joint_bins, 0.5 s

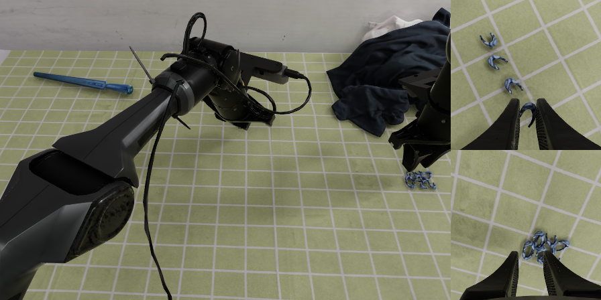R joints 0 121 -96 0 67 -17, 427 -303 47, 1 1 -100, 28 -96 0, 24. L joints -28 148 -140 -3 57 0, 537 -13 40, 41 -23 -89, -50 -87 0, 12. Camera 11 18 525, 68 0 -73, 0 -100 -1

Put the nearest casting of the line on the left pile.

134 129 124 129 127 132 62 133 116 149 127 123 130 0
